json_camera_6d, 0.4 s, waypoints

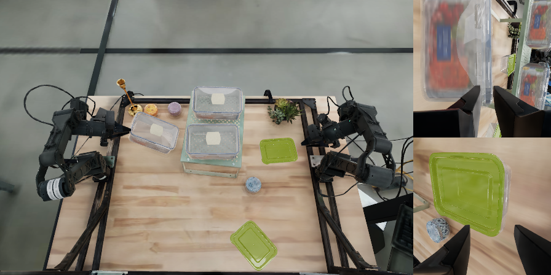R 406 26 1009, -63 38 68, 77 21 60, 35. L -308 -25 976, 87 5 48, 45 -46 -77, 12. Camera 1037, -1 -42 -91
{"right": {"position": [0.406, 0.026, 1.009], "rotation": [-0.090, -0.902, 0.423, 0.772, 0.205, 0.602], "gripper": 0.035}, "left": {"position": [-0.308, -0.025, 0.976], "rotation": [-0.181, -0.889, 0.421, 0.450, -0.456, -0.768], "gripper": 0.012}}

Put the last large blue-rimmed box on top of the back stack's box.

{"right": {"position": [0.406, 0.027, 1.010], "rotation": [-0.094, -0.902, 0.422, 0.772, 0.201, 0.603], "gripper": 0.036}, "left": {"position": [-0.308, -0.029, 0.967], "rotation": [-0.175, -0.894, 0.412, 0.444, -0.446, -0.777], "gripper": 0.000}}
